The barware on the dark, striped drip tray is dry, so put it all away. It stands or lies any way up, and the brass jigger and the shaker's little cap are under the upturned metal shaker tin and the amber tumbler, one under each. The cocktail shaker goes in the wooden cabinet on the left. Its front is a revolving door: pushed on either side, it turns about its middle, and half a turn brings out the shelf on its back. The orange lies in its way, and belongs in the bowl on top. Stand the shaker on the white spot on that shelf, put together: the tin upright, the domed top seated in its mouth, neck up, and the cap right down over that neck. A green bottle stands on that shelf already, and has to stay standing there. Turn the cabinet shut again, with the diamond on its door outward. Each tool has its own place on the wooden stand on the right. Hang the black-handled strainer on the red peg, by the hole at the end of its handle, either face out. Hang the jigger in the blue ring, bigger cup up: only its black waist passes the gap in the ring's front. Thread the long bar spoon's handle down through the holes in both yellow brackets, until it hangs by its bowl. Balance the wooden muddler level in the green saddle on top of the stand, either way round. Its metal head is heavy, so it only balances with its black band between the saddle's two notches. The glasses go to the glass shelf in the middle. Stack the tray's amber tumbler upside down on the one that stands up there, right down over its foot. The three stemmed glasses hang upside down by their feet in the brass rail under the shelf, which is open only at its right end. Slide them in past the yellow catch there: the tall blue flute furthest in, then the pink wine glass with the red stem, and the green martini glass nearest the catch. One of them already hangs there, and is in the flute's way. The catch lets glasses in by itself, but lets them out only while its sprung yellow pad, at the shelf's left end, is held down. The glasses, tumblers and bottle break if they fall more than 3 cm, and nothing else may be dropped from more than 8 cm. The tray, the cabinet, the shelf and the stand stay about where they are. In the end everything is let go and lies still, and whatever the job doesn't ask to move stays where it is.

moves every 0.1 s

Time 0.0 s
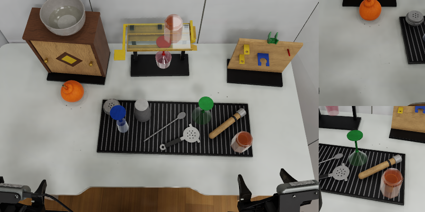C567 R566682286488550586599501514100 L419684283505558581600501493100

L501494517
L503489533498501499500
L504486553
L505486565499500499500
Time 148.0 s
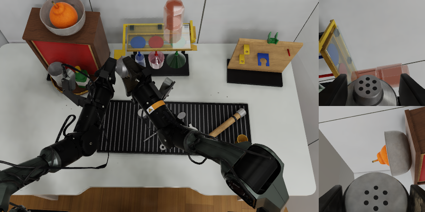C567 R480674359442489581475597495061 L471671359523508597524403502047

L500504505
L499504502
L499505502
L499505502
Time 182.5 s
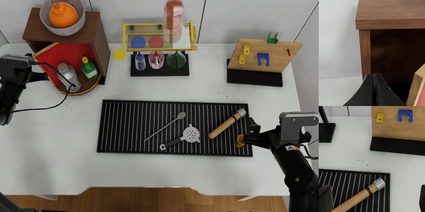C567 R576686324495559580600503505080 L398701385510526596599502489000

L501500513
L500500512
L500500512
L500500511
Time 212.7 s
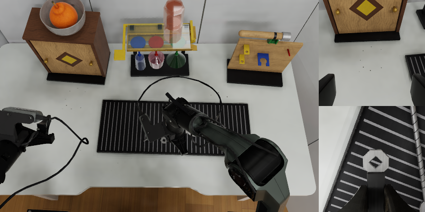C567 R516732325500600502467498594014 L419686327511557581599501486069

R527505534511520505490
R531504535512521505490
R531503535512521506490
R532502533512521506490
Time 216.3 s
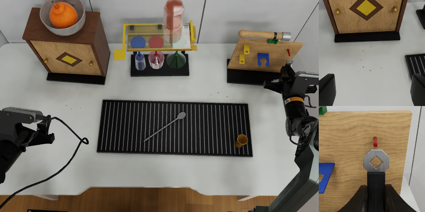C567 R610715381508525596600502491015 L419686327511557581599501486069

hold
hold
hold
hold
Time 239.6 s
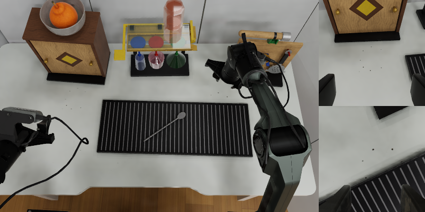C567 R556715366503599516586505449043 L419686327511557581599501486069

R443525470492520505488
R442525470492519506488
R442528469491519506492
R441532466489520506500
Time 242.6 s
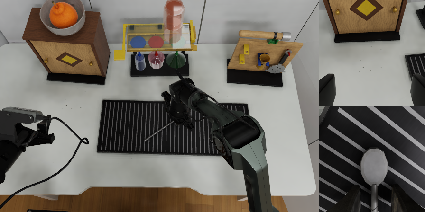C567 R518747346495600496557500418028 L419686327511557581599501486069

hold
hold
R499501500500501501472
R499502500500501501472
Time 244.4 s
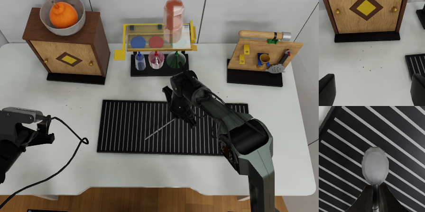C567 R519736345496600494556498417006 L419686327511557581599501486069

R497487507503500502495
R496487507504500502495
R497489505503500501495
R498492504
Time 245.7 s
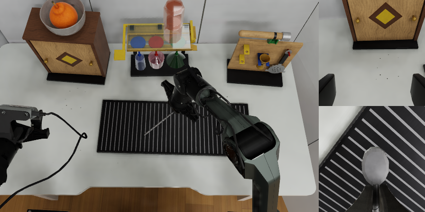C567 R518729350488599505562511423006 L412683330499551586600509496069

R506481531520487510495 L478482522518491509500
R507479531521487509495 L488478523520495508500
R509476531522488507495 L504474522521502505500
R511475531523488505495 L514473520521507503500
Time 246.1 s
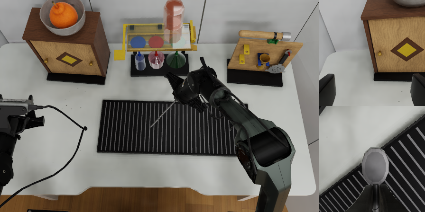C567 R519722358477594523571533437006 L408675337490530595598517505069

R513472531524489503495 L527476515520513500500
R515471531525490502495 L538479511518518497500
R518469530525491500495 L545484505514520495500
R521467529525491499495 L547488502511521494500
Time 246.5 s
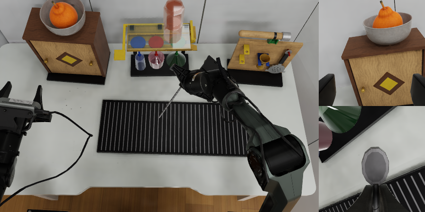C567 R523713366470586542576548456006 L419666341507511599598517492069

R524465527526493497495 L550493497508523493500
R526464526526494495495 L551496493506524493500
R528463524527496493495 L552500488504525492500
R530462523526496492495 L552503484502525492500
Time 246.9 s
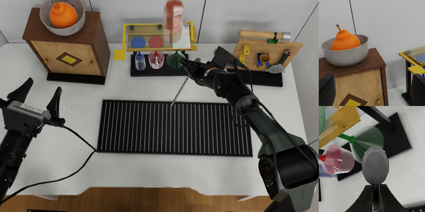C567 R530702373470573561581553476006 L434663339531501595594513469069

R533462520526498491495 L550506481499525492500
R535461518526499489495 L549508478497525492500
R537460515525501488495 L545510476496524493500
R538459513525501487495 L542511474495523493500
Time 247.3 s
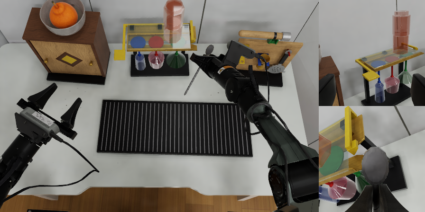C567 R539691377474559577586550491006 L448664333554498584584506446069

R540459511524502485495 L529509481495516495500
R541459508524503483495 L517508488496510497500
R543461506523505482495 L508507494497505498500
R544462504522506481495 L504506497497503499500
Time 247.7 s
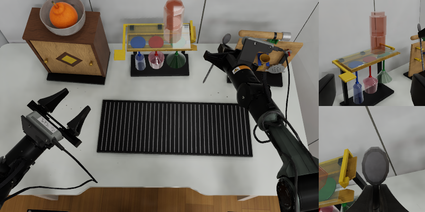C567 R551680379484543589593536500006 L453665330562498578578503438069

R546466508521508481495 L503506498497502499500
R548470512520509481495 L502506498
R550475519520509481495 L501505498
R551479525520508480495 L501504499
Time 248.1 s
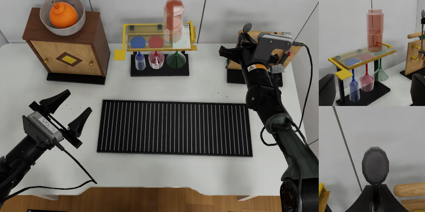C567 R564671383497525597598518498006 L454666329564499577577501436069

R544487527518505482495 L500502499
R536492527517503484495
R522493518512501490495
R512493510508500495495
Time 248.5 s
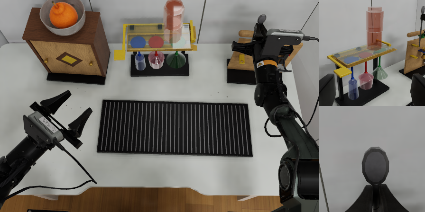C567 R574670390503512599600504497006 L454667330564500577577500436069

R506493505505500497495
R504494504504501499495
R505495504504501499495
R505496504504501499495
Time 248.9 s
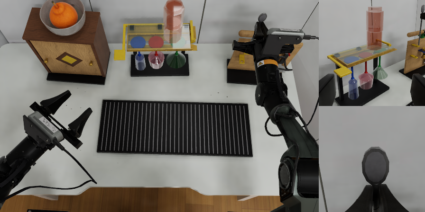C567 R575669391502510599600504497006 L454667330564500577577500436069

R504497503503501499495
R503498501
R501499500
hold
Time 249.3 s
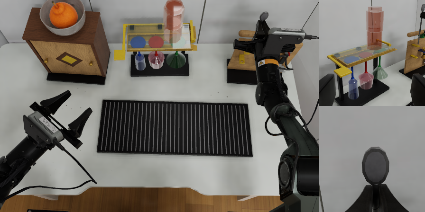C567 R575669391503508600600503497006 L454667330564500577577500436069

hold
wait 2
R500502501
R500503502
R500505502
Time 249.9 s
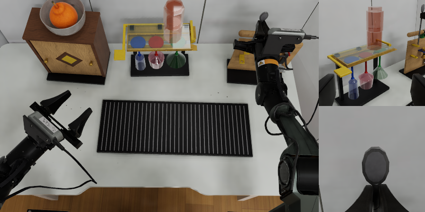C567 R575669392503508600600503497006 L454667330564500577577500436069

R500505501
R500505500
R500505499
R500506499
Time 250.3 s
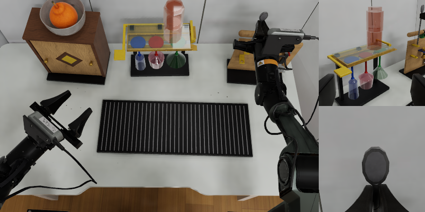C567 R575670392503507600600503497006 L454667330564500577577500436069

R500508499
R500510499
R500510499
R500510498
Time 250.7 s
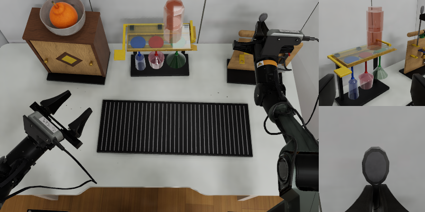C567 R575671392503507600600502497006 L454667330564500577577500436069

R500509498
R499508498
R499507499
R499506499
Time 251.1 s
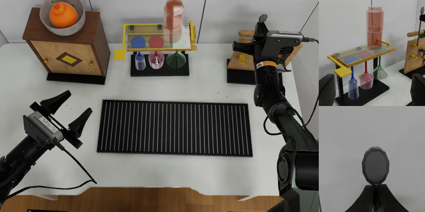C567 R576672392503507600600502496006 L454667330564500577577500436069

R499506499
R499506499
R499506499
R499505499
R499504499
R499503499
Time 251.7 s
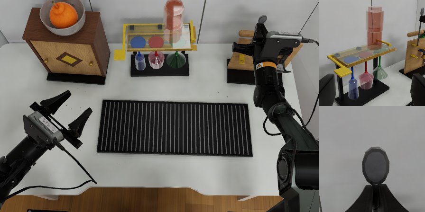C567 R576673392503507600600503496006 L454667330564500577577500436069

hold
hold
R499508500
R499515500
R499521501
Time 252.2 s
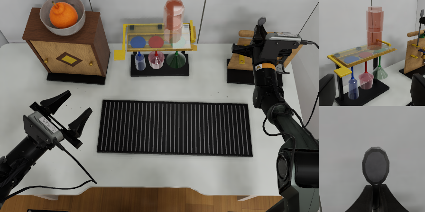C567 R576676392503508600600503496006 L454667330564500577577500436069

R499523501
R499522501
R499520501
R499515501
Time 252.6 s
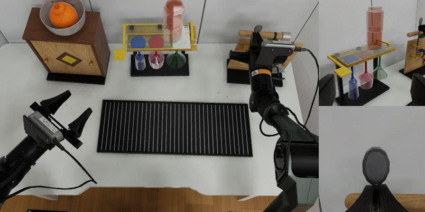C567 R576684392504509599600503496006 L454667330564500577577500436069

R499511501
R499507501
R499506501
R499513501
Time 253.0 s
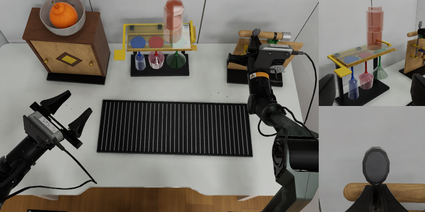C567 R576688392504509600600503496006 L454667330564500577577500436069

R499519501
R499522500
R499519500
R500515500
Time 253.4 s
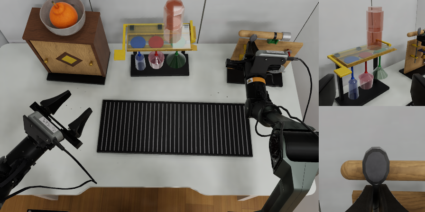C567 R576695392504509600600502496006 L454667330564500577577500436069

R500508501
R500505501
R500505501
R500505501
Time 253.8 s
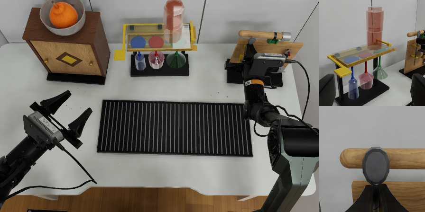C567 R575699392504509600600503496006 L454667330564500577577500436069

R500506500
R500506500
R500505501
R500502501
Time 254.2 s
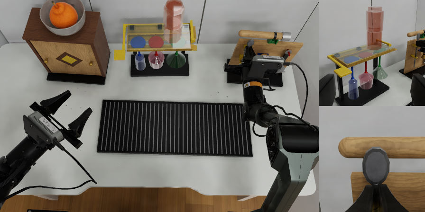C567 R575702392504509600600503496006 L454667330564500577577500436069

hold
R500497500
R500497500
R500497501
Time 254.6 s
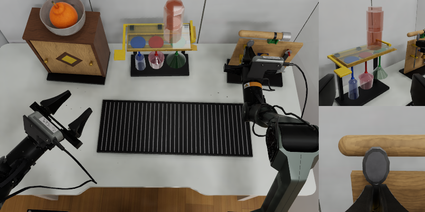C567 R575702392504509600600503496006 L454667330564500577577500436069

R500497501
hold
hold
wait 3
R500499500500500500524
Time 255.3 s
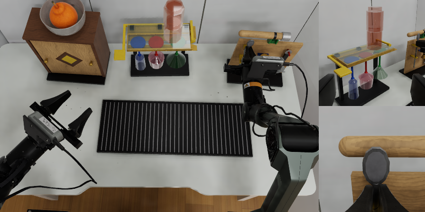C567 R575702392503509600600502496008 L454667330564500577577500436069

R500499500500500500524
R500499500500500500517
hold
hold
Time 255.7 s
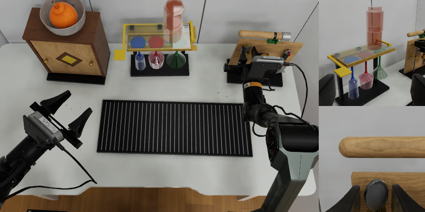C567 R575701392503508600600503496028 L454667330564500577577500436069

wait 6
R499499487
R498498475
R504496465498502499500
R509494463497504498500
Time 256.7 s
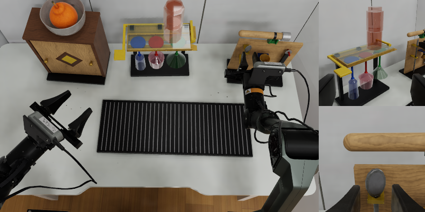C567 R575700384503510599600502496028 L454667330564500577577500436069

R524489465493508496500
R537486468489512494500
R543487463483514494500
R542490457480514496500
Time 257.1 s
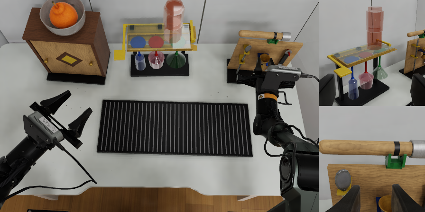C567 R586693374516519597599495485028 L454667330564500577577500436069

R533495447477511499500
R526498441477509501500
R511501436477504504500
R500503434478500506500
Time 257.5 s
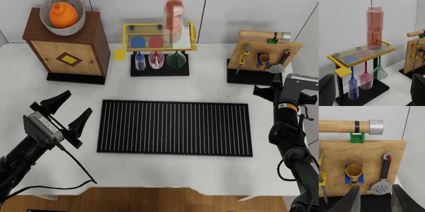C567 R594688356524539589597491478028 L454667330564500577577500436069

R485505435481494508500
R475505437483491509500
R464505441487487509500
R459505444489485509500
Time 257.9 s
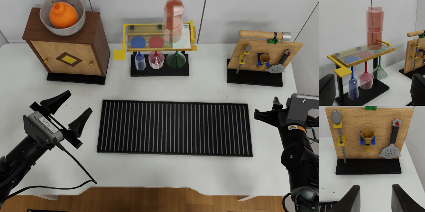C567 R587686336512554583599496488028 L454667330564500577577500436069

R458505453492484507500
R459505461494484507500
R473505476496489504500
R485506488497494503500
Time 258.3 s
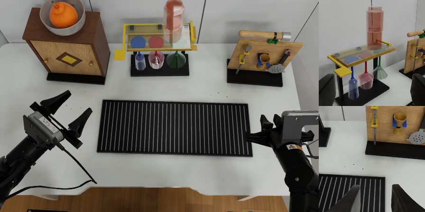C567 R577685324497558582600501503028 L454667330564500577577500436069

R493506495498498502500
R496506498
R497505498
R497505498
R497504499
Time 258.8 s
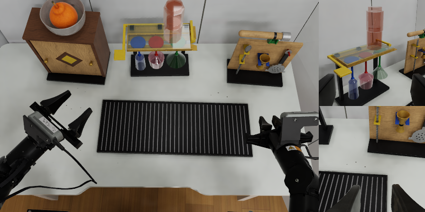C567 R576686324496559581600501504028 L454667330564500577577500436069

R497503499
R498502499
hold
hold
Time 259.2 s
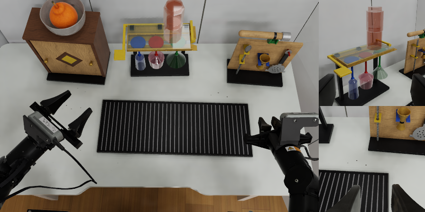C567 R576686323496559581600503503028 L454667330564500577577500436069

hold
hold
hold
hold
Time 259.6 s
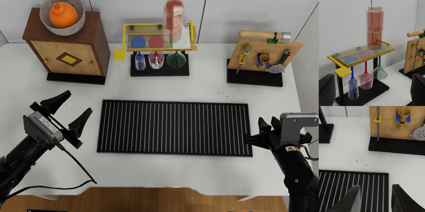C567 R576686323496559581600503503028 L454667330564500577577500436069

hold
hold
hold
hold
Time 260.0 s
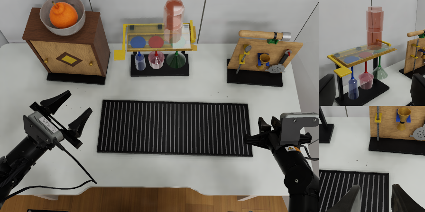C567 R576686323496559581600503503028 L454667330564500577577500436069

hold
hold
hold
hold
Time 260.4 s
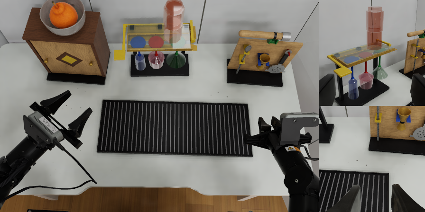C567 R576686323496559581600503503028 L454667330564500577577500436069

done
